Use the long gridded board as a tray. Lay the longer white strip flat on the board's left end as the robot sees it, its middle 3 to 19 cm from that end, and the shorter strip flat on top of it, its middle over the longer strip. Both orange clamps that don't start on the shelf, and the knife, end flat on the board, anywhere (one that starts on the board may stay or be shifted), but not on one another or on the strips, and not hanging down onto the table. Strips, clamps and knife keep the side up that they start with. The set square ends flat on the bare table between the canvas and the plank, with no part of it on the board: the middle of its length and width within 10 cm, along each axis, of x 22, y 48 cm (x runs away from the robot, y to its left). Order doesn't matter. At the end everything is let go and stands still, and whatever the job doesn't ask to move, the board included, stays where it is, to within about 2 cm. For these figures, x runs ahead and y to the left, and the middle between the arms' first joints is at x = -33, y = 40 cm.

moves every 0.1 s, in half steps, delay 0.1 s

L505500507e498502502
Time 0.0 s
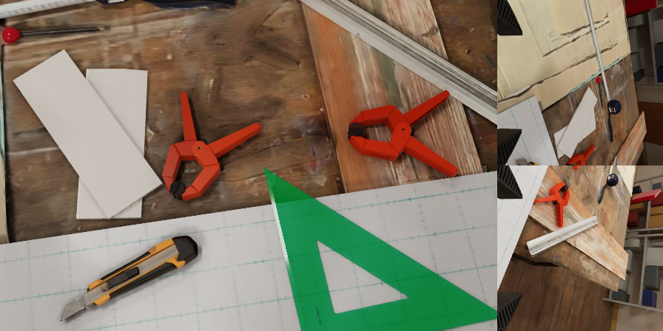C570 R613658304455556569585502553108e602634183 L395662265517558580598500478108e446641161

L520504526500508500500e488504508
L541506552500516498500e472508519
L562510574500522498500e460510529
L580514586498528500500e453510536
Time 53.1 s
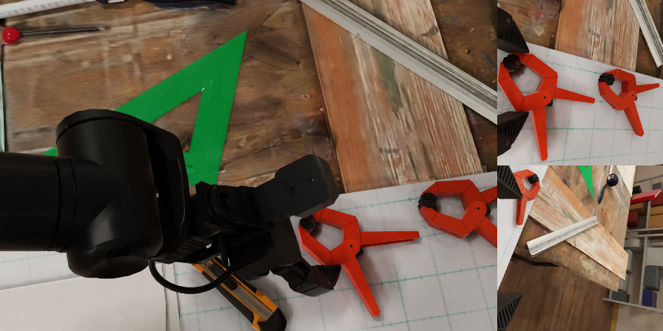C570 R613658304455556569585502553108e602634183 L523699297553584516529500404079e421593271

L500502498500500502506
L500482498
L502462498
L501440504
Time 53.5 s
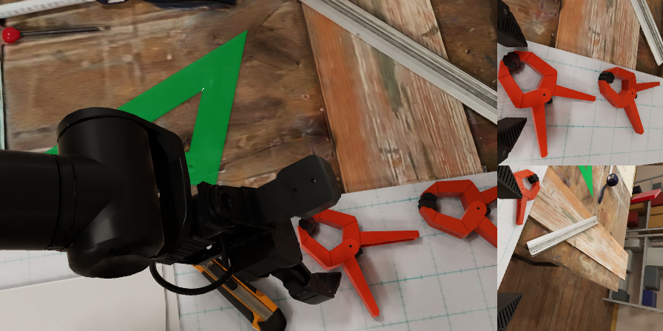C570 R613658304455556569585502553108e602634183 L523697296552584515529500404088e420591271

L499434504
L477420512
L454410520
L427416533
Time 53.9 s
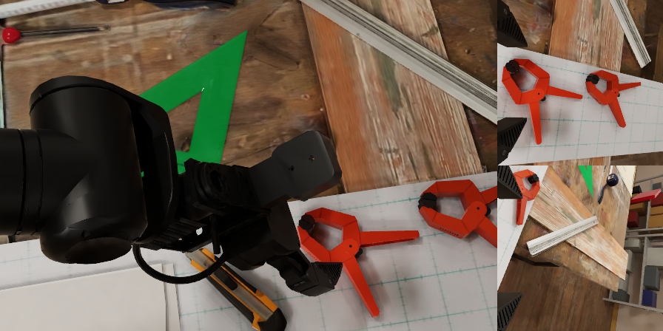C570 R613658304455556569585502553108e602634183 L520682297552584515529499404088e416582268

L414426537
L405434540
L408434538
L445460525
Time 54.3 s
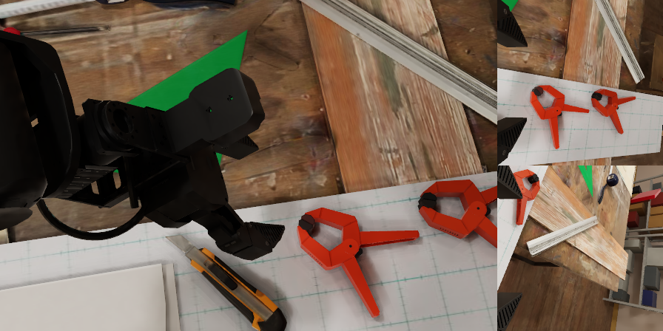C570 R613658304455556569585502553108e602634183 L502667303552584515528499404088e405572257

L482488511
hold
hold
hold
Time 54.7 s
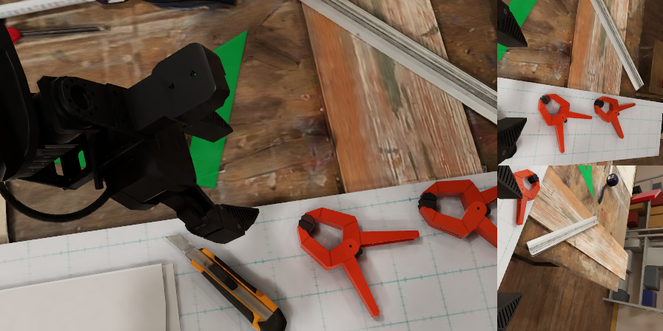C570 R613658304455556569585502553108e602634183 L498664306552584516529500404088e402570253

hold
hold
hold
hold
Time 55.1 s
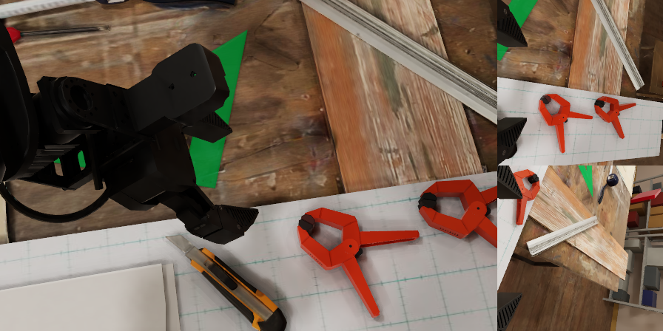C570 R613658304455556569585502553108e602634183 L498664306552584516529500404088e402570253

hold
hold
hold
hold
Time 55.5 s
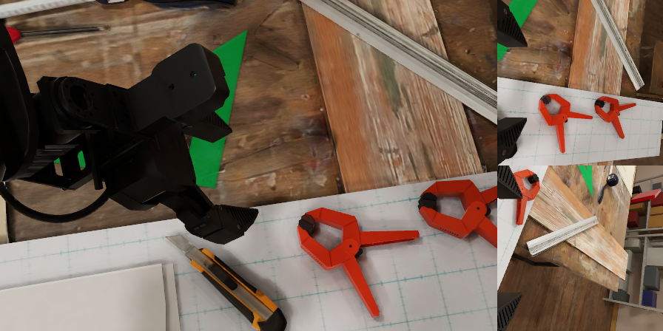C570 R613658304455556569585502553108e602634183 L498664306552584516529500404088e402570253

hold
hold
hold
hold
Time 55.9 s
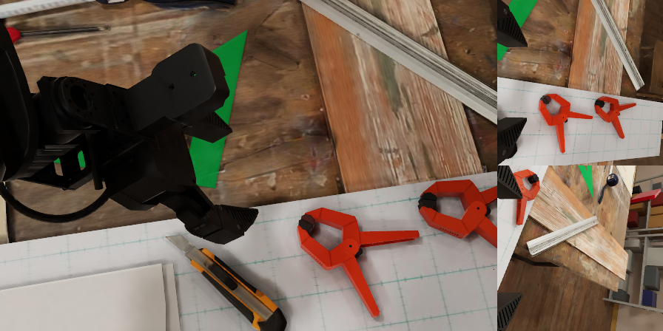C570 R613658304455556569585502553108e602634183 L498664306552584516529500404088e402570253

done
